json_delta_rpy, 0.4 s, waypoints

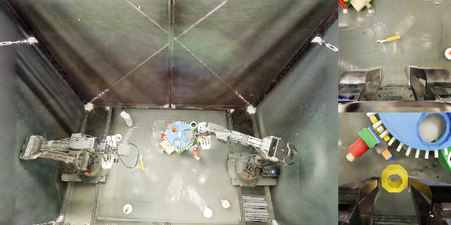R 141 -190 150, 4 6 -100, 99 10 4, 36. L 3 255 275, 0 -29 -96, -100 0 0, 30. Camera -223 0 1250, 44 0 -90, 2 -100 1

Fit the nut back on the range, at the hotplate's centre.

{"right": {"position": {"x": 10.6, "y": 39.9, "z": 21.0}, "rotation": {"roll": -1.4, "pitch": -2.0, "yaw": 34.5}, "grip": 0.00}, "left": {"position": {"x": -0.6, "y": 0.4, "z": 0.1}, "rotation": {"roll": 0.2, "pitch": 0.0, "yaw": -0.1}, "grip": 0.52}}
